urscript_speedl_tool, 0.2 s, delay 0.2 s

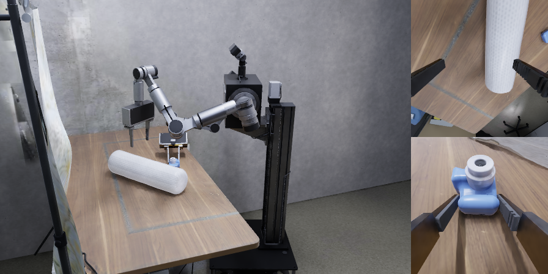R -178 820 1856, 6 62 -78, -100 0 -7, 49. L -298 578 1533, -5 100 5, 56 -1 83, 92. Base. Head 0 46. Camera 841, 0 34 94, 100 0 0

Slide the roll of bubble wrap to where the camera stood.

speedl(in_tool([-0.003, 0.001, 0.001, 0.00, -0.02, -0.01]), a=5) # right
rq_move(38) # right
speedl(in_tool([0.000, 0.000, 0.000, 0.00, 0.00, 0.00]), a=5) # left
rq_move(0) # left
set_base([0.000, 0.000, 0.00])
set_head([0.00, 0.00])
